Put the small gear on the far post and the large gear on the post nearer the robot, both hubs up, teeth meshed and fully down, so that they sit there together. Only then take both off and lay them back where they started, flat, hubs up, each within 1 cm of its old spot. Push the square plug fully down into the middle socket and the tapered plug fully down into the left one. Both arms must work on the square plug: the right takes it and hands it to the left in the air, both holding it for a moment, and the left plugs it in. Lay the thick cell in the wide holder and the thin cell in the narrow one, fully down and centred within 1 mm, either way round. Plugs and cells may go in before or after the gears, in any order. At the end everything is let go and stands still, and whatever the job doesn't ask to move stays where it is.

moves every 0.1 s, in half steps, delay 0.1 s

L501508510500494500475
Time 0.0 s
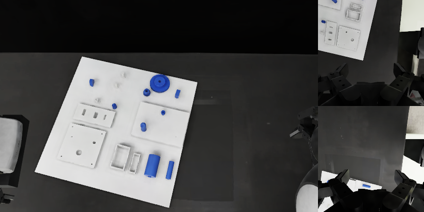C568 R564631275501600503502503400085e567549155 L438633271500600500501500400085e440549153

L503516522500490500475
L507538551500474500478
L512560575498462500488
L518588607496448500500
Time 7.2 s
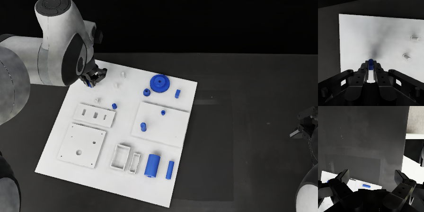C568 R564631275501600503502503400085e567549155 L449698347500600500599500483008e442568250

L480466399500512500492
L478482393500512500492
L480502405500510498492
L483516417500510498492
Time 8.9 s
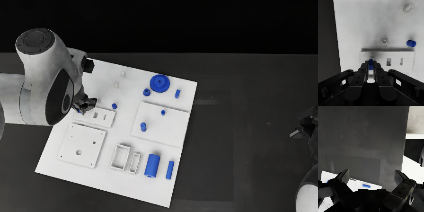C568 R564631275501600503502503400085e567549155 L445698327500600500597500476008e440558239

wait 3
L502500500
L502500498
L502504498498498502492
L502506498
L502510498
L502514498
L502516498
L502518498
L502518500
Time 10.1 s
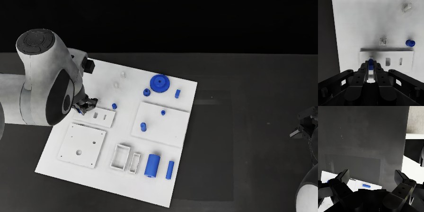C568 R564631275501600503502503400085e567549155 L445698326500600500597500476008e440558240

L502516502
L502516502
L502514502
L502514502
L502512504
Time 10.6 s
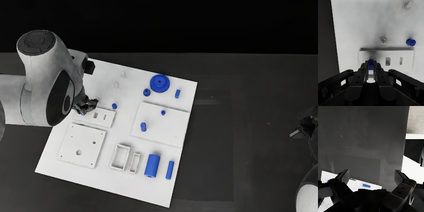C568 R564631275501600503502503400085e567549155 L445699326500600499597500476008e440558240

L502508506
L500506506
L500506506
L500506506
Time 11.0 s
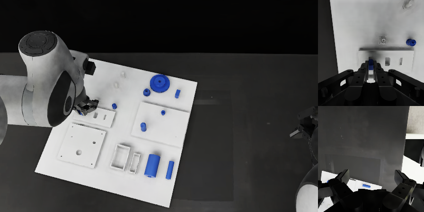C568 R564631275501600503502503400085e567549155 L446699326500600499597500477008e441558240

L500506506
L498506504
L498506504
hold
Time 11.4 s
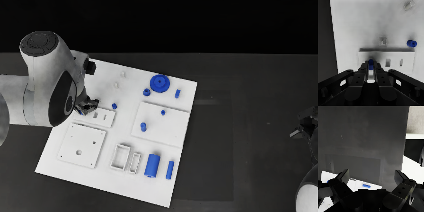C568 R564631275501600503502503400085e567549155 L446700326499600499597500477008e441559241

L500496504
L498492502
L498492500
L498492498
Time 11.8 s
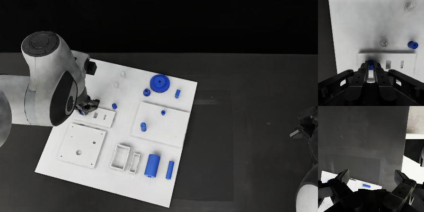C568 R564631275501600503502503400085e567549155 L446701327499600499597500477008e441560242

L498494498
L498496498
L498498498
L500502498
L500504498
L500504498
L500504498
L500504498
L500504498
L500504498
L500504498
L500504498
L500504498
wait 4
L500500498500500500527
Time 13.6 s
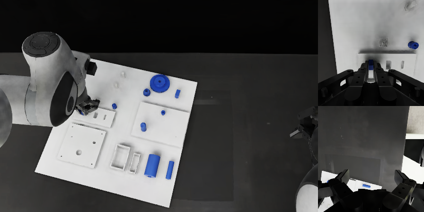C568 R564631275501600503502503400085e567549155 L446701327499600499597501477008e441560242

L500500498500500500527
L500496498500500500526
L500492500500500500517
L500470500500500500507
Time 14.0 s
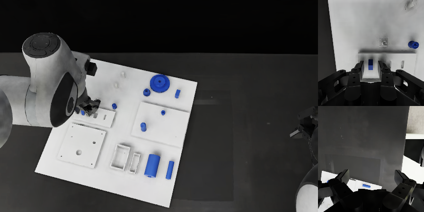C568 R564631275501600503502503400085e567549155 L446701326499600499597501477035e441560241

L500448500
L516424505500504500500
L530404508500508500500
L575408520498516500500
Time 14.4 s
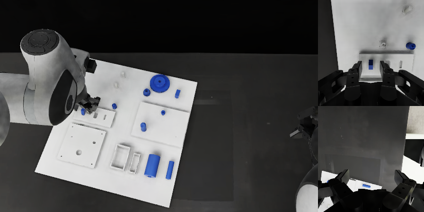C568 R564631275501600503502503400085e567549155 L447696328499600501597501476035e442558240

L612420531498524498500
L650452545496534498500
L671482554496538500500
L671510560496540500500
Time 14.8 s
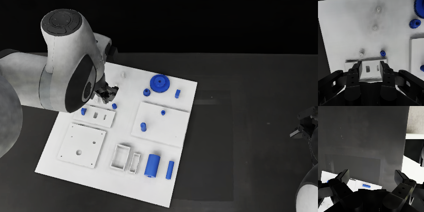C568 R564631275501600503502503400085e567549155 L466687333500600502593501463035e447557238

L662534566494538500500
L627542560494530500500
L593540554494524500500
L548524541494516502500
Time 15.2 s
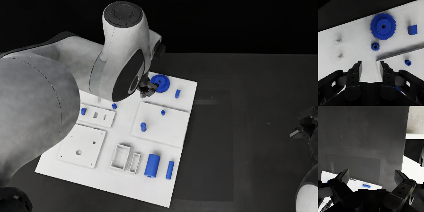C568 R564631275501600503502503400085e567549155 L490692339500600503585501448035e454564244

L518508529494510502500
L501496520496506500500
L497488514496504500500
L495486510496504500500
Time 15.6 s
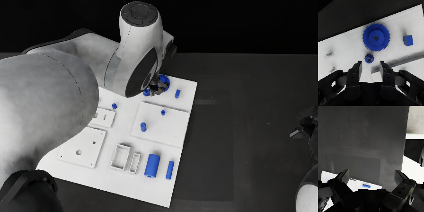C568 R564631275501600503502503400085e567549155 L492694342500600502584501446035e456568248

L496488508496504500500
L498490508
L500494504
hold
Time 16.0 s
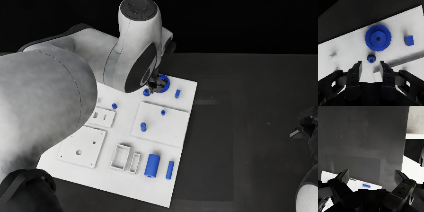C568 R564631275501600503502503400085e567549155 L491692343499600501583501445035e455568248

L504502498
L506504496
L504504498
hold
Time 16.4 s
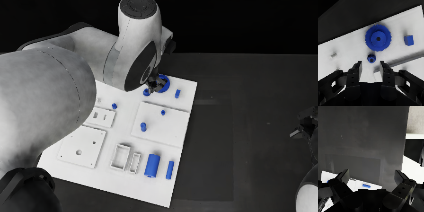C568 R564631275501600503502503400085e567549155 L492693343499600500583501444035e455568248

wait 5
L502504498
L502508498
L502520498
L502528498
L502536500
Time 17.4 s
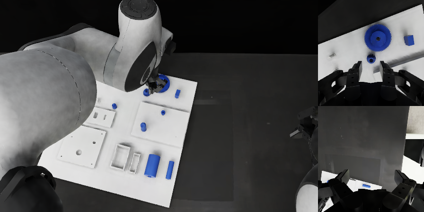C568 R564631275501600503502503400085e567549155 L492694342499600500583500444035e455569249

L502540502
L502534504
L502528506
L502516508
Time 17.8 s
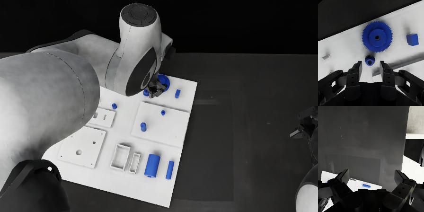C568 R564631275501600503502503400085e567549155 L492700342500600499583500444035e456571251

L500508508
L500504508
L500502508
L500502508
L500502506
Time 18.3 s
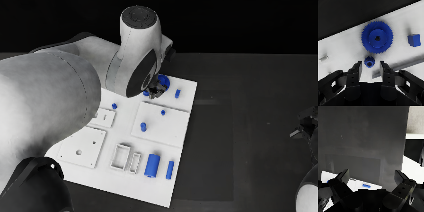C568 R564631275501600503502503400085e567549155 L492700342500600499583499444035e456572251

L498502506
L498502504
hold
hold
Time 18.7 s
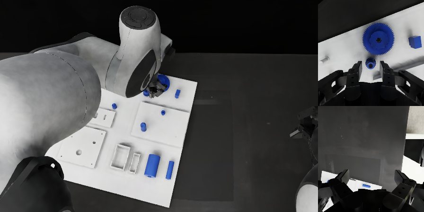C568 R564631275501600503502503400085e567549155 L492701343500600500583500445035e456572251

hold
hold
hold
hold
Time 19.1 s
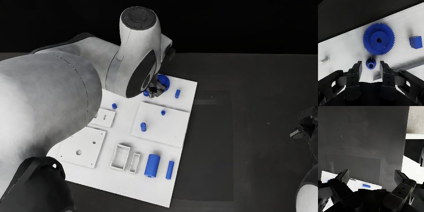C568 R564631275501600503502503400085e567549155 L492701343500600500583500444035e456572251

hold
hold
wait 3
L500498498500500500465
L500498498500500500465
